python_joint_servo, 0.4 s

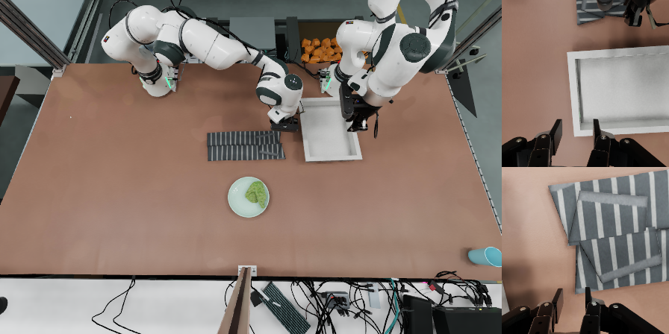R joints 58 55 13 -65 -11 119 76, 304 179 65, -1 0 -100, -9 -100 0, 30. L joints -13 -19 -4 -130 -1 111 75, 433 403 329, 0 0 -100, -100 2 0, 40. Camera 859 32 1055, -33 -1 -95, -1 100 -1
right.servo_j([1.008, 0.966, 0.225, -1.133, -0.188, 2.083, 1.326])
right.gripper.move(0.030)
left.servo_j([-0.221, -0.326, -0.077, -2.275, -0.016, 1.932, 1.311])
left.gripper.move(0.040)

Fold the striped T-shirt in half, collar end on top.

right.servo_j([1.018, 1.036, 0.211, -1.109, -0.199, 2.134, 1.365])
left.gripper.move(0.039)
